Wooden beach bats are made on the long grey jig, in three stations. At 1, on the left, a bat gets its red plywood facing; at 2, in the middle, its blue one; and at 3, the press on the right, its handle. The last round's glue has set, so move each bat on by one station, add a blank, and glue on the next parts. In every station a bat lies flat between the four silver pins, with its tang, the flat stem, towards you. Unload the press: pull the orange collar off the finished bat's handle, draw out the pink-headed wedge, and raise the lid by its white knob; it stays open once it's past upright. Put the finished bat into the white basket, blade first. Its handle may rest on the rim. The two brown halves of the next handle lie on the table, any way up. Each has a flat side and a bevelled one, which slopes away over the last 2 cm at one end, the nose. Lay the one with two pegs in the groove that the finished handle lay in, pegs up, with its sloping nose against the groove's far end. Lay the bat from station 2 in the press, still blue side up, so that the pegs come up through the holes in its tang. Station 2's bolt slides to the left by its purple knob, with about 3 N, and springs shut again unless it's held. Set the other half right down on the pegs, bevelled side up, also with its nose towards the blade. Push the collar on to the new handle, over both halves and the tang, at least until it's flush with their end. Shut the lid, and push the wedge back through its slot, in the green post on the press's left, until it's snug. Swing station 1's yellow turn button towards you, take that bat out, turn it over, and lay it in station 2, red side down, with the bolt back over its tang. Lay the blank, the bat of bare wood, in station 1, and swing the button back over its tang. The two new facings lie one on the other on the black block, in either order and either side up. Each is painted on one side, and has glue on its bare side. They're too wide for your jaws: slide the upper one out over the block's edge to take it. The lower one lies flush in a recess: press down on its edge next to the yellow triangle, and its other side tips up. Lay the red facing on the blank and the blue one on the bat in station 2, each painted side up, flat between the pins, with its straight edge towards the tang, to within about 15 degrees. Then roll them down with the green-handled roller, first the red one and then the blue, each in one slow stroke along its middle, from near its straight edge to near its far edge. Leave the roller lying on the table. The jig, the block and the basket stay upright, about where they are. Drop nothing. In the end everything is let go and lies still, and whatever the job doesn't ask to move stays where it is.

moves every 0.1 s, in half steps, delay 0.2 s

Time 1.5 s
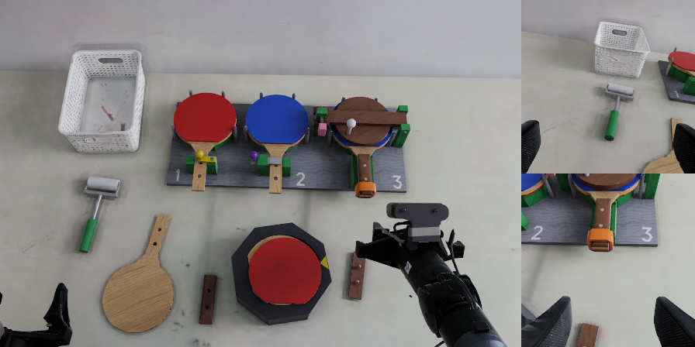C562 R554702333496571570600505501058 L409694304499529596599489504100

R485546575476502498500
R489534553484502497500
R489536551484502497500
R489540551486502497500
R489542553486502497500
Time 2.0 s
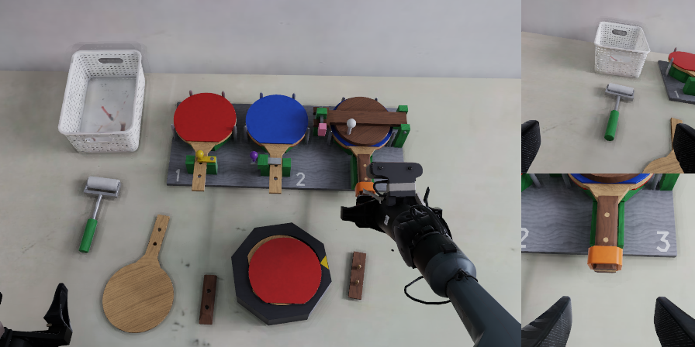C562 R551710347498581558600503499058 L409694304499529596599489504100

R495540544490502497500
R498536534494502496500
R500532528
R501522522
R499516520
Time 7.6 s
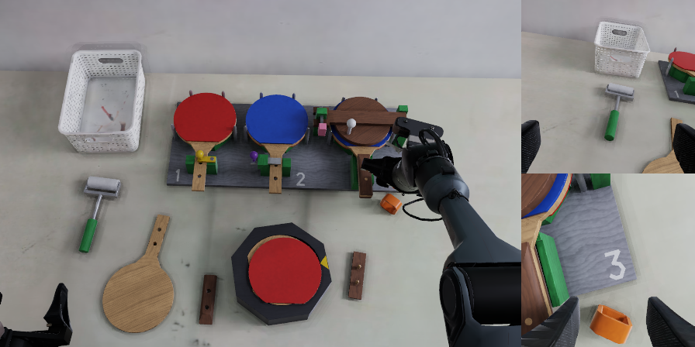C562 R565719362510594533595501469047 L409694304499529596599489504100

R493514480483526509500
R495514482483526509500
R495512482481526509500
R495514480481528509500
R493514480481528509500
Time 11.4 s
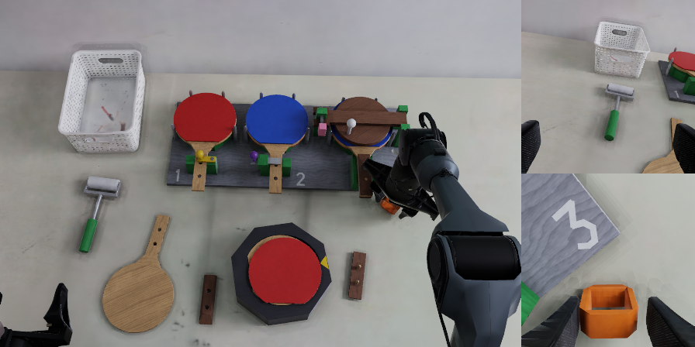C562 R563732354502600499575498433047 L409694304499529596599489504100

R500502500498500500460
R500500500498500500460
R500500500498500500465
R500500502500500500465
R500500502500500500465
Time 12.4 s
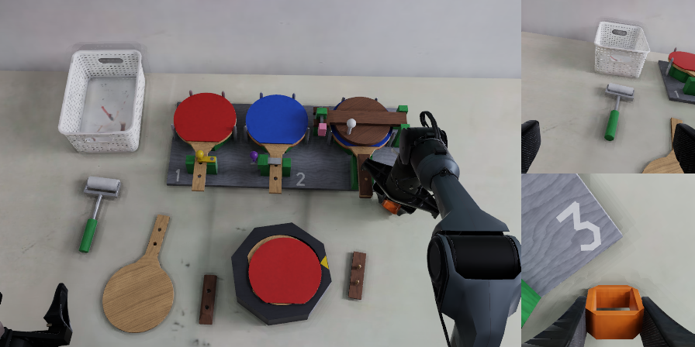C562 R563732355502600499577498436035 L409694304499529596599489504100

R516478503502454500490
R516478505504454498490
R516480505504452498490
R516482507504452498490
R519486509504452498490
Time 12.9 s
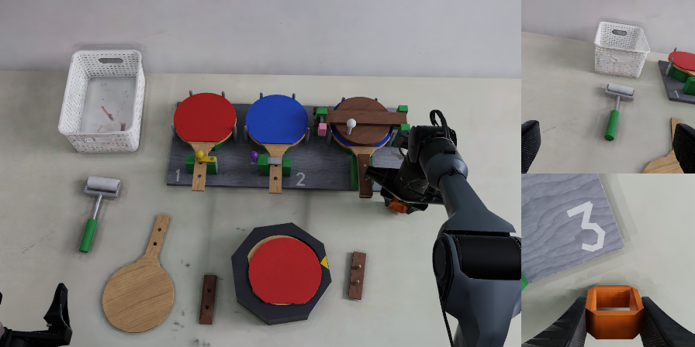C562 R566731354501600498592498462035 L409694304499529596599489504100

R519488509504458500490
R516492507504462500490
R510500505504472500490
R506506506504482500490
R502508504502490502490
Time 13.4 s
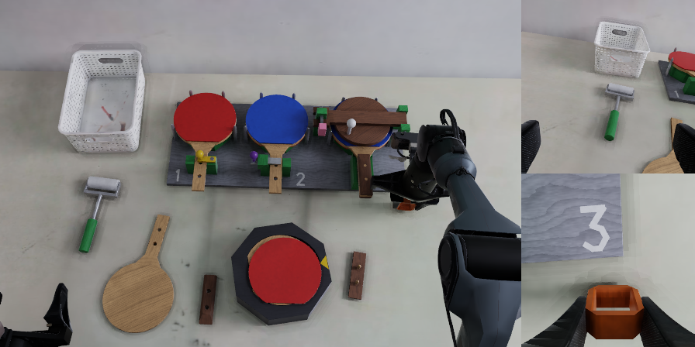C562 R569730355501600499599499489035 L409694304499529596599489504100

R500506502
hold
hold
hold
hold
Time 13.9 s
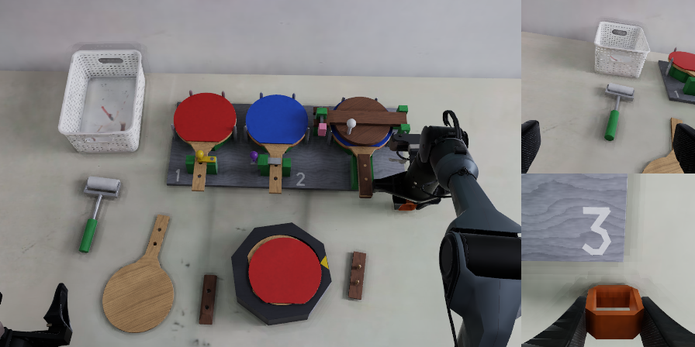C562 R570732355500600499600499497035 L409694304499529596599489504100

hold
hold
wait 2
R500498500502500500519
R500498500502500500519
R500496500500500500516
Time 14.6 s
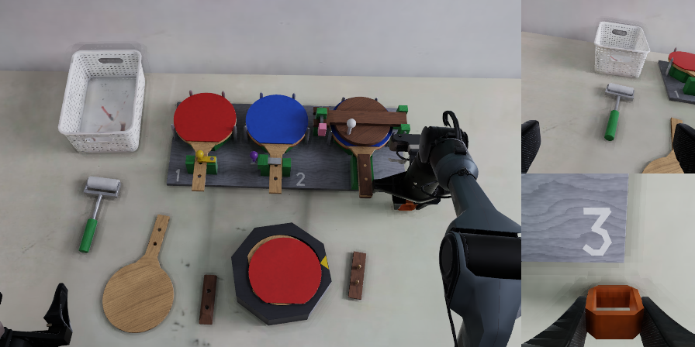C562 R570732355500600499600500497036 L409694304499529596599489504100

R500496500
R500496500
R500496502
hold
R495466508508500499500
R487436513518500497500
R466418526524500498500
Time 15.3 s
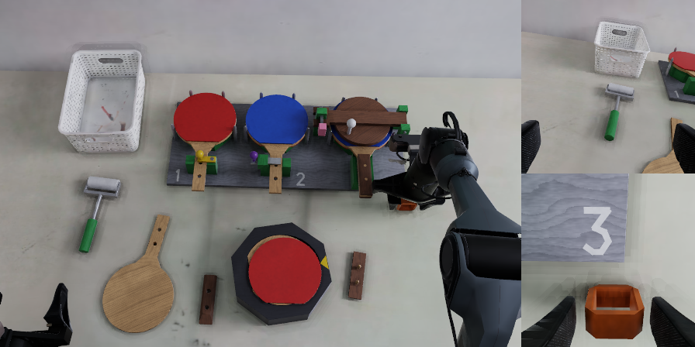C562 R570732355500600500600500497052 L409694304499529596599489504100

R448418536526500498500
R433440541524500500500
R427454547524502500500
R429462549524502500500
R427470551524502500500
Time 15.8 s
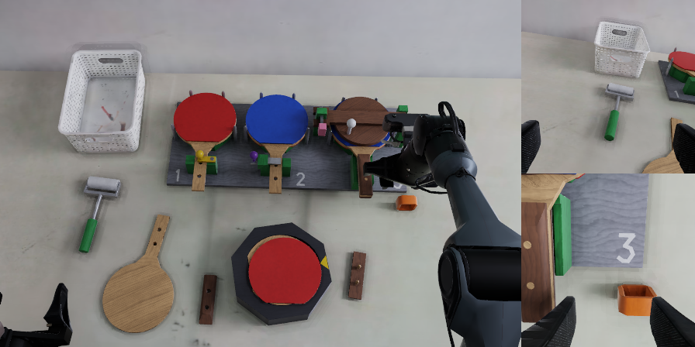C562 R563717361501599515600500498052 L409694304499529596599489504100

R427472551524500500500
R427474549524500500500
R425478549524500500500
R425482549524502498500
R425486549524502498500
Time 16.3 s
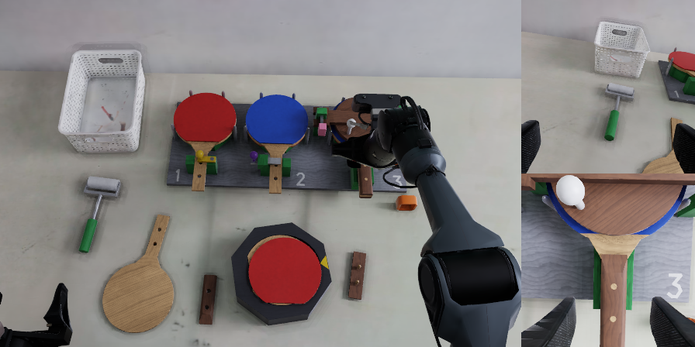C562 R547711370499595530600501498052 L409694304499529596599489504100

R427492553524502500500
R433498553524500500500
R443502550522500501500
R459512545516500499500
R473520540512500497500
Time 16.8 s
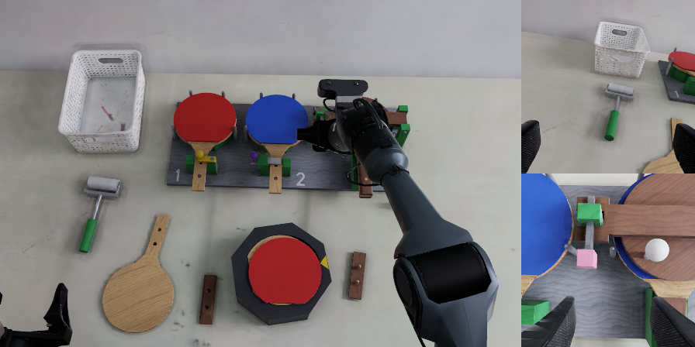C562 R532707379499589545600502499052 L409694304499529596599489504100

R480524535510500497500
R486520525508500497500
R491520521
R495518516
R495520516
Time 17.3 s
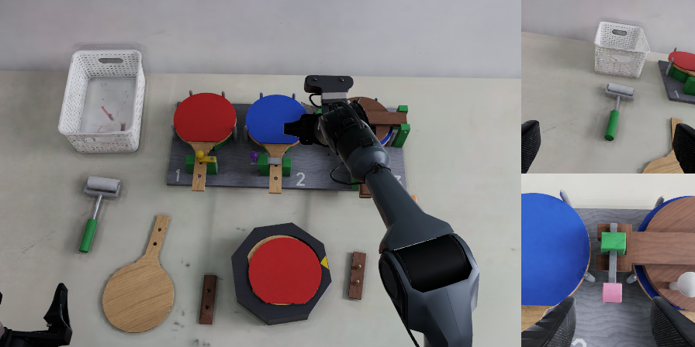C562 R528710385499586550600502498052 L409694304499529596599489504100

R495522516
R495524516502502498500
R495522516
R497516512
R497512508
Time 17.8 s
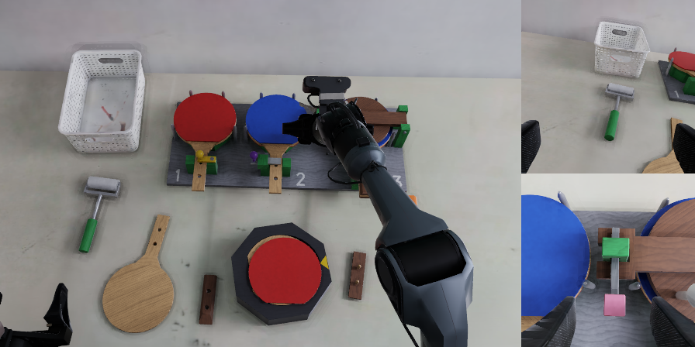C562 R528713387500586551600501498052 L409694304499529596599489504100

R494508506
R494508506
R494508506
R496508506
R496506504
R498504502
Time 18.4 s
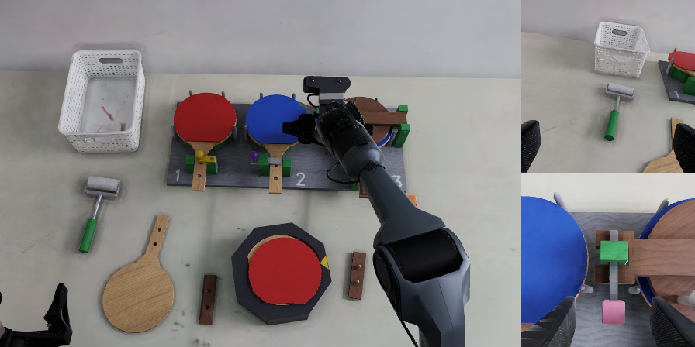C562 R528714388501586551600501497052 L409694304499529596599489504100

hold
hold
hold
hold
R500500500500500500460
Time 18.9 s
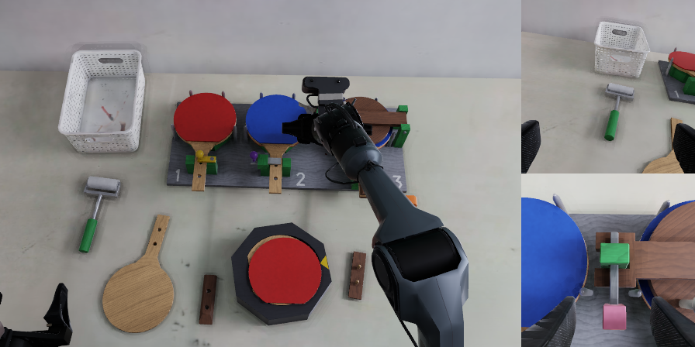C562 R528714389501585552600501497052 L409694304499529596599489504100

R500500500500500500460
R500500500500500500461
R500500500500500500480
R500500500500500500487
R500500500500500500487
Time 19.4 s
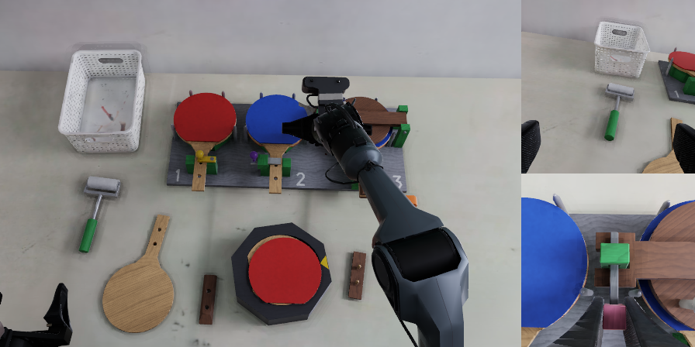C562 R528714389501585552600501497014 L409694304499529596599489504100

R500500500500500500487
R499500486
R496498472500498502490
R497500460
R497500454496498502490
R497500450
R497498448
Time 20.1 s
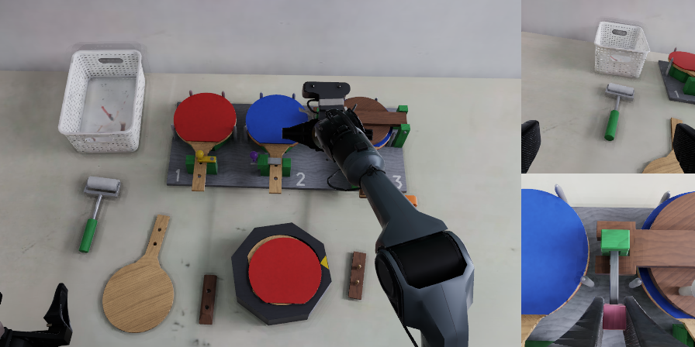C562 R528715386500585553600501498013 L409694304499529596599489504100

R496498446
R497498448
R495508456
R490516467
R483532481500500500490
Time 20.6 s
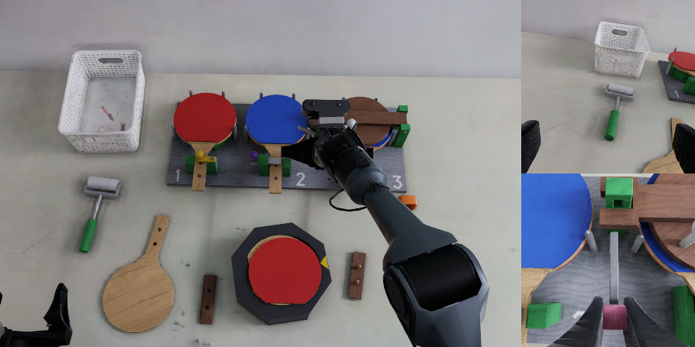C562 R527715376499586551600502498013 L409694304499529596599489504100

R479540489
R480544495498500500490
R488546497
R494542496
R496534496
